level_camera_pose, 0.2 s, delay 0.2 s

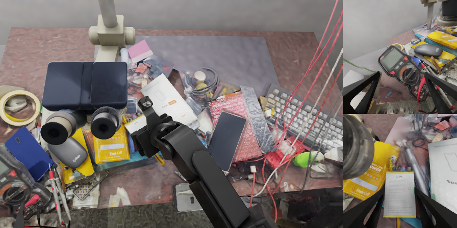R -17 566 189, -47 79 40, 77 14 62, 65. L -317 510 -4, -9 33 94, 94 33 -2, 99. Camera 634, 10 91 39, 99 -11 0
R496641297453579540577514562065 L421628249491533594594533498099

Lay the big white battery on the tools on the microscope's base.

R494642298453579540577515561060
